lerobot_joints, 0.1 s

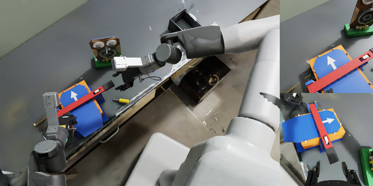R joints 20 82 -42 -117 65 27 6, 433 -218 137, 57 45 -69, 66 -75 5, 49. L joints -61 31 74 -88 -60 48 -4, 536 -7 119, 41 -50 -76, -81 -58 -6, 0. Camera 193 22 965, 16 -28 -95, -87 -49 0
{"right_j1.pos": 20.4, "right_j2.pos": 82.1, "right_j3.pos": -42.3, "right_j4.pos": -117.4, "right_j5.pos": 65.0, "right_j6.pos": 26.7, "right_j7.pos": 6.1, "right_grip.pos": 70, "left_j1.pos": -61.0, "left_j2.pos": 31.2, "left_j3.pos": 73.5, "left_j4.pos": -87.7, "left_j5.pos": -60.3, "left_j6.pos": 48.5, "left_j7.pos": -3.6, "left_grip.pos": 0}

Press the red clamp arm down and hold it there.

{"right_j1.pos": 8.7, "right_j2.pos": 86.0, "right_j3.pos": -48.6, "right_j4.pos": -125.0, "right_j5.pos": 68.8, "right_j6.pos": 10.0, "right_j7.pos": -13.6, "right_grip.pos": 70, "left_j1.pos": -66.6, "left_j2.pos": 22.9, "left_j3.pos": 77.9, "left_j4.pos": -76.5, "left_j5.pos": -55.9, "left_j6.pos": 47.5, "left_j7.pos": -15.7, "left_grip.pos": 0}
